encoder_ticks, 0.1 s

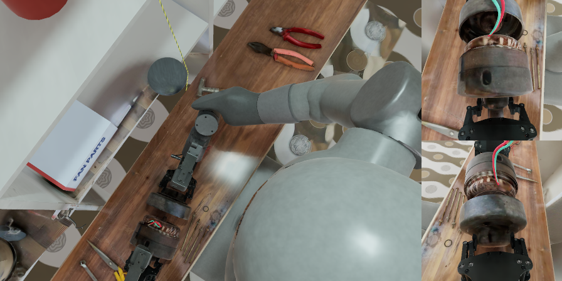R joints 15 14 -51 -49 -13 -25 45, 271 53 68, -9 81 -58, 97 21 15, 58. L joints 12 39 21 -77 13 -8 -52, 234 238 65, 11 -56 -82, -98 -20 0, 48. Camera 156 39 1238, 9 -14 -98, -84 -55 0
2222,2206,1473,1485,1902,1762,2560,58,2181,2497,2284,1177,2201,1960,1453,48

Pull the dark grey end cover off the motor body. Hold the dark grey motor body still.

2224,2248,1454,1367,1844,1843,2567,18,2181,2497,2284,1177,2201,1960,1453,3
